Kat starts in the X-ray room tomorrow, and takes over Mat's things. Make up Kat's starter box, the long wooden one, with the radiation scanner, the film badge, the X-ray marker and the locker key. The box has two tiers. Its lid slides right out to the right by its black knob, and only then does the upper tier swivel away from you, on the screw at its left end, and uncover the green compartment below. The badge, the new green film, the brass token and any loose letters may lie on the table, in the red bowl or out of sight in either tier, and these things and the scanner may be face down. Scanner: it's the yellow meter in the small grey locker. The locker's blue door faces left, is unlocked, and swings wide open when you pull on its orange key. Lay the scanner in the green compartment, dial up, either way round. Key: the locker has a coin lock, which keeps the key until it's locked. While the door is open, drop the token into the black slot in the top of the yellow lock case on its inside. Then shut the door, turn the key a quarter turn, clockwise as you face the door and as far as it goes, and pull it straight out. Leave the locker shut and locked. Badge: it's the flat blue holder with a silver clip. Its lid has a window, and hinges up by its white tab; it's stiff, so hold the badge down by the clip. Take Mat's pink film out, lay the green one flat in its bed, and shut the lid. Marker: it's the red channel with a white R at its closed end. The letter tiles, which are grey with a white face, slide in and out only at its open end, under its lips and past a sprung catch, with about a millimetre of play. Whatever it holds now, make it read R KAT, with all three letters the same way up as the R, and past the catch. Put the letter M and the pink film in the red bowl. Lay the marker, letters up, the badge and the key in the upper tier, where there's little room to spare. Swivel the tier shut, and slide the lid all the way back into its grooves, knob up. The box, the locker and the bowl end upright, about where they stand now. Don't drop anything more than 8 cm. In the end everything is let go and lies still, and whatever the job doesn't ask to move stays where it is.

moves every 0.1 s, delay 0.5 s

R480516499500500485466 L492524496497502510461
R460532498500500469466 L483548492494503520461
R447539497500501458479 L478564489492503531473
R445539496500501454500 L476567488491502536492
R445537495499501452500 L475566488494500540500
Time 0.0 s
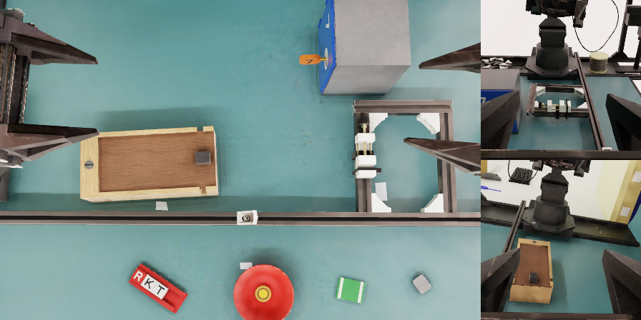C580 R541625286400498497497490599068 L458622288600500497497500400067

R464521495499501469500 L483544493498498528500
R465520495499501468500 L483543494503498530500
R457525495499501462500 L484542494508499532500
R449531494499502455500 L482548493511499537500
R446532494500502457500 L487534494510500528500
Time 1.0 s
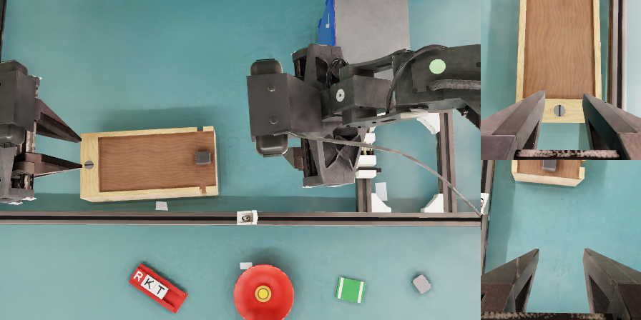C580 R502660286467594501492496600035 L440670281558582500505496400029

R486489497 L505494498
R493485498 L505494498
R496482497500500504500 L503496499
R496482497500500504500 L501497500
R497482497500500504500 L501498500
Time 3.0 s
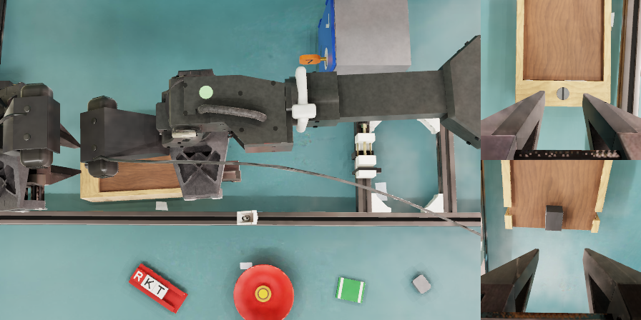C580 R483672284501600502494499600035 L440672280552586504505501400029

R493529494 L493523500
R496530496 L492524501
R499528496 L492523501501502502500
R501523497 L493517501501502502500
R502524497 L494514502
R503525497500499497500 L494512503
R503526497500499497500 L493513503
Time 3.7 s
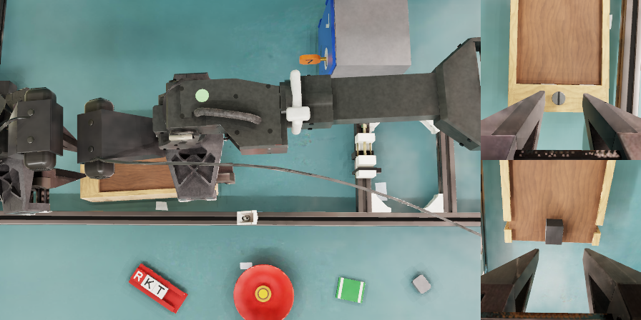C580 R480675283498600501494499600035 L440676279554584503506500400029

R504524497500499497500 L494512503
R504525497500499497500 L494512503
R504522497500499496500 L494511503
R503519498500499496500 L493511503
R503517498500499496500 L494509503
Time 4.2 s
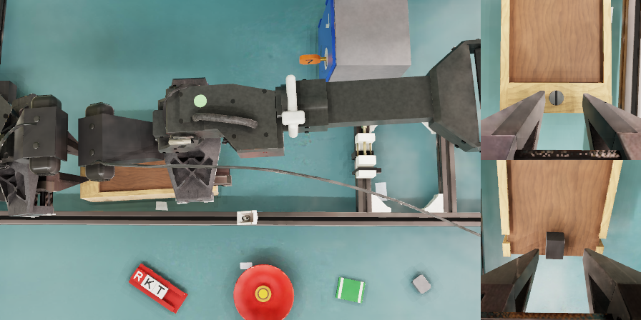C580 R479679283497600501494499600035 L440680279554584502505499400029

R503515498500499497500 L493508503
R502513498 L493507503
R502514497 L493507503
R502511497 L493507503
R501506499 L494506503
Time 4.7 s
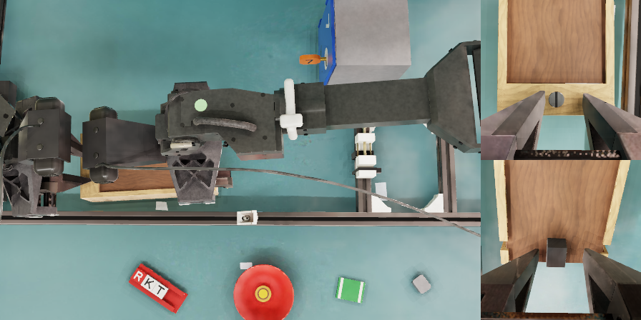C580 R479682283498600501494499600035 L440682279554584502504499400029

R501503499 L495505502
R501502500 L497503501
L498502501
hold
hold
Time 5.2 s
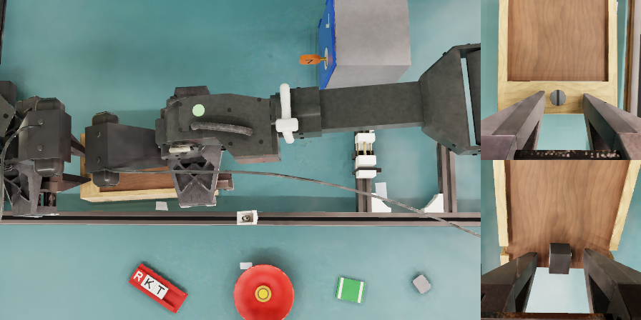C580 R480684282500600501493499600035 L440683279553585502504500400029

hold
R501502500500500500465
R500500500500500500465
R500500500500500500480
R500499500500500500486
R499499500500500500486
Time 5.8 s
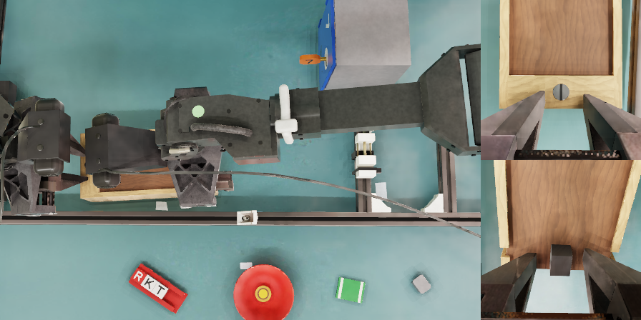C580 R480685282500600501493499600035 L439684280552585503504500400029

R499499500500500500486
hold
hold
hold
hold
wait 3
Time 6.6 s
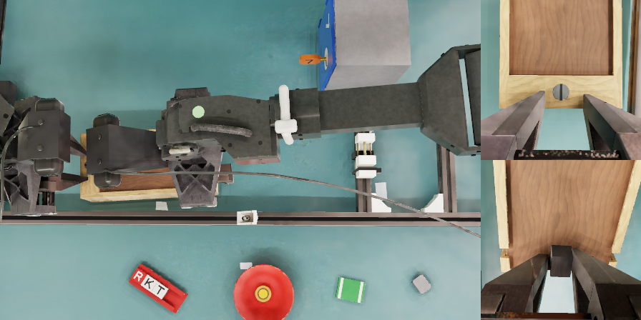C580 R480685282500600501493499600015 L439684280552585503504500400029

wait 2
R506499501 L500502500
R513499501 L499503500
R526500502 L499503500
R536500503 L499503501
R542500503 L499503500
R545501504 L499503500
R546501503 L498503501
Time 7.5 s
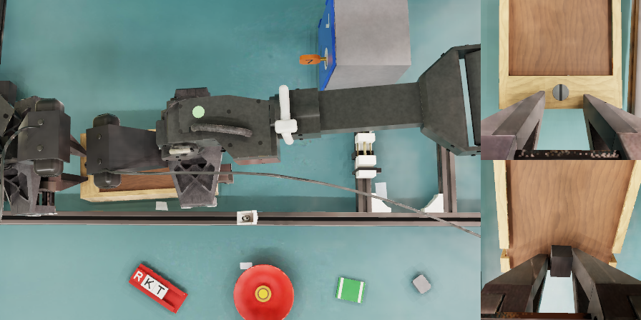C580 R481685282499600501493499600015 L439684279553585502504500400029

R547501503 L498503501
R548502503 L499503501
R548502503 L498503500
R533502503 L499503501
R529500502 L499503501
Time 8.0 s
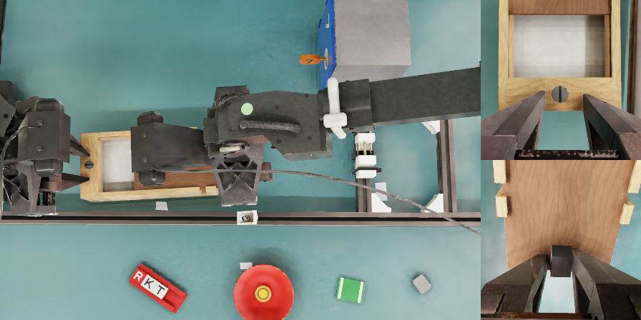C580 R496686283499600501493499600016 L439684279553584502504500400028

R528499502 L498503501
R529499502 L498503501
R520500502 L498503500
R517500502 L498503500
R517500502 L498503501
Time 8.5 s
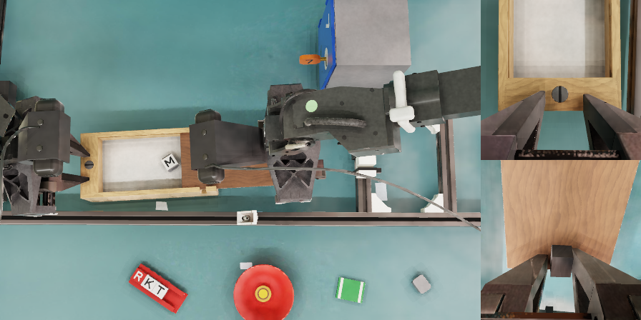C580 R512686284500600501493499600015 L439684279554584502504500400028

R517500502 L498503501
R515500502 L498503501
R514501502 L498503501
R512501502 L498503501
R513501502 L499503501
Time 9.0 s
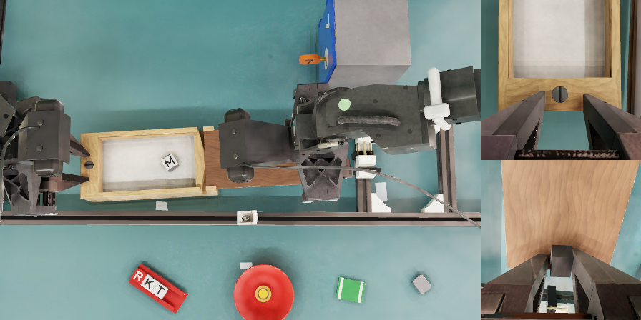C580 R520686284500600501493499600015 L439684279554584502504500400028

R513501502 L498503501
R510501501 L498503500
R506501501 L498503500
R505502501 L498503501
R505501501 L498503501
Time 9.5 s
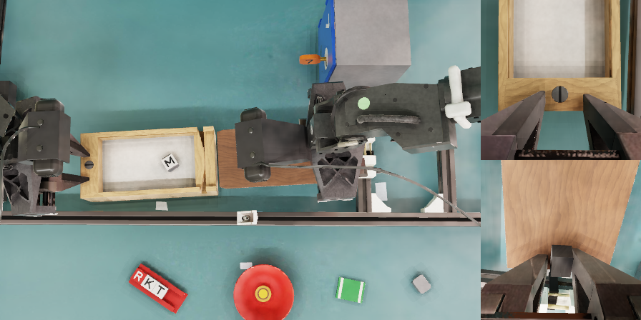C580 R524686285500600501492499600015 L439684279554584502504500400028

R503501501 L498503501
R502501501 L498503500
L498503500
L498503501
L498503501
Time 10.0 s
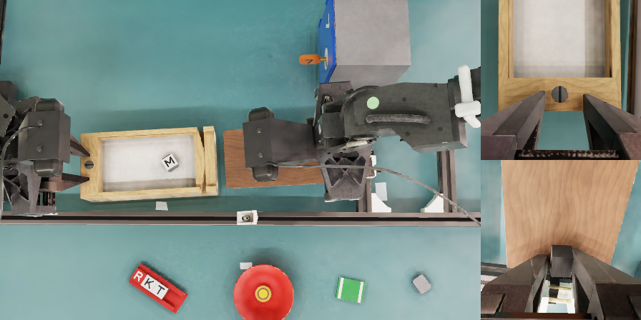C580 R526686285500600501492499600015 L439684279554584502504500400028

L498503500
L498503501
R499511493 L498495501
R498523485500501500490 L498487501
R497530485 L512483497500499502500
R497534488 L528481492499498502500
R498528493 L549486486499497506500
R499522497 L564491482499497510500
R500514496 L569494481498498511500
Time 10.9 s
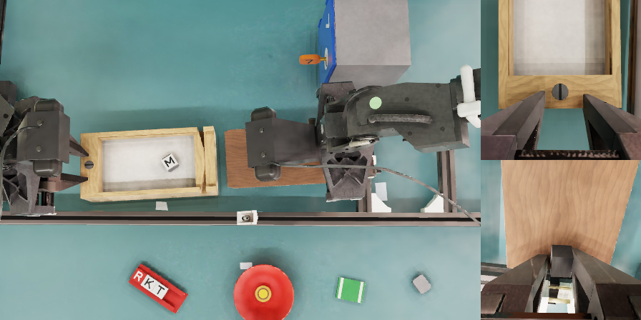C580 R526688284498600501494499600015 L437684280551586503503502400028

R502509497 L567494482497497510500
R502506497 L552493486497498506500
R501506497 L538492490498498503500
R502506497 L523492495
R502506497 L514491498498498498500
